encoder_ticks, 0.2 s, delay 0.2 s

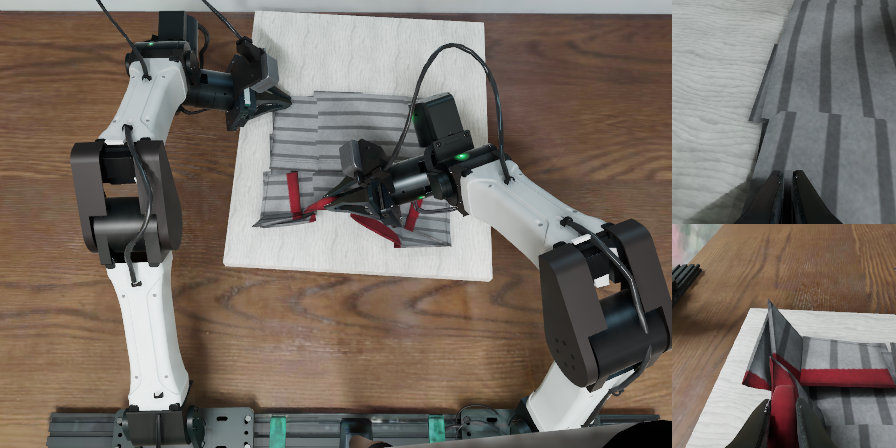R joints 22 108 66 -18 -66 -51, 314 38 156, -14 92 -36, 99 11 -11, 12. L joints 1 141 115 -52 62 77, 507 119 107, 13 -88 -46, -99 -14 -1, 6. Camera 23 38 904, 33 -1 -95, 0 -100 1
2297,3277,2802,1843,1294,1469,12,2056,3658,3357,1458,2751,2926,6

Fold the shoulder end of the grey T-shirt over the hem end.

2257,3298,2904,1931,1230,1685,0,2055,3663,3359,1453,2727,2923,6
